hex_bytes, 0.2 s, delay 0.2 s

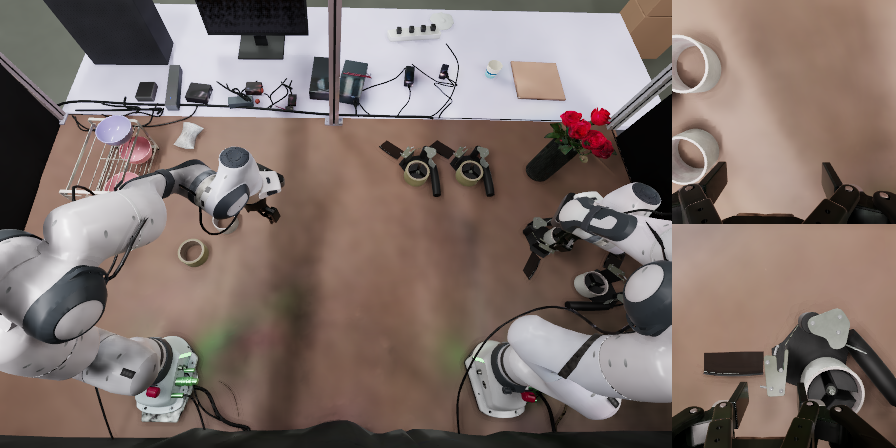R 767 1059 376, 0 100 0, 60 0 80, 50. L -239 1025 450, 0 100 0, 89 0 -46, 88. Camera 1182, 1 92 38, 100 -1 0

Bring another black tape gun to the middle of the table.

8068038D48008008006E7800800800800800800000
